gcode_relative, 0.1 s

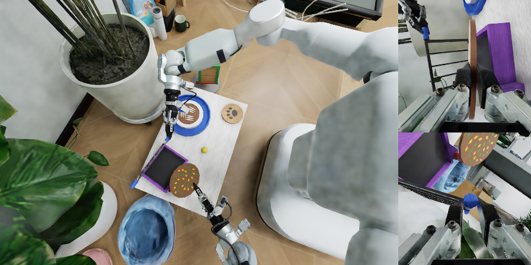R 533 61 408, -23 91 -36, -60 16 79, 17. L 372 206 345, 77 -57 -28, -20 21 -96, 7. Camera 357 189 1068, 10 -27 -96, -94 -33 0

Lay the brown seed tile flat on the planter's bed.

T1 G91 G1 X0.0 Y0.0 Z0.0 A0.0 B0.0 C0.0 S0.0
T2 G91 G1 X6.2 Y-1.5 Z3.9 A-0.1 B-0.4 C0.0 S0.0
